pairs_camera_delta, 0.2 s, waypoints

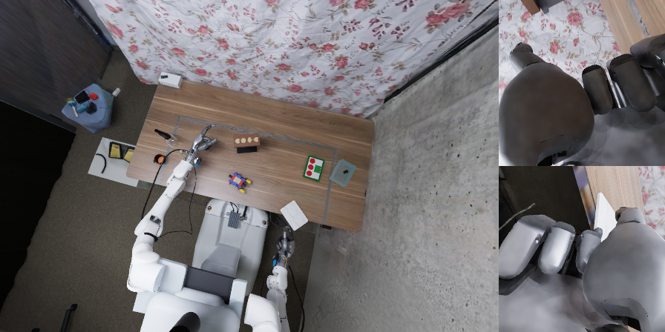R 208 355 1217, -20 -96 19, -41 -10 -91, 30, tips -27 -151 234, -26 -189 234, 0 -139 141, 17 -145 132, 34 -150 121. L -189 -174 1208, 98 -21 -6, -14 -81 57, 97, tips -55 117 234, -58 232 229, -8 139 139, 10 147 132, 30 150 125. Camera 1305, 0 -20 -98

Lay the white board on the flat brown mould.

R: position x=+15 y=+14 z=+18 rotation rx=-2.9 ry=-13.0 rz=+11.5 grip=+1 | L: grip=+1
